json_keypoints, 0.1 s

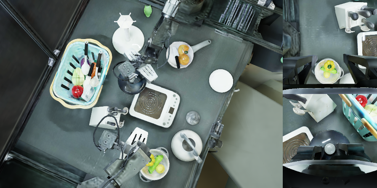R 73 -30 109, 25 50 -83, 90 -44 0, 24. L -39 229 209, 25 -2 -97, -1 -100 1, 55. Camera -101 236 1280, 10 -19 -98, -91 -40 -1
{"right": {"points": [43.3, -89.9, 208.2, 53.4, -19.7, 108.9, 93.3, -39.4, 109.0]}, "left": {"points": [-69.2, 230.7, 325.3, -39.2, 191.3, 209.8, -38.2, 265.9, 208.7]}}

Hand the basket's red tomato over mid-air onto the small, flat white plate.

{"right": {"points": [15.9, -76.4, 215.2, 30.2, -8.8, 116.6, 48.9, -15.9, 116.4]}, "left": {"points": [-31.2, 223.0, 347.2, 3.7, 182.9, 233.2, -3.3, 257.9, 229.6]}}
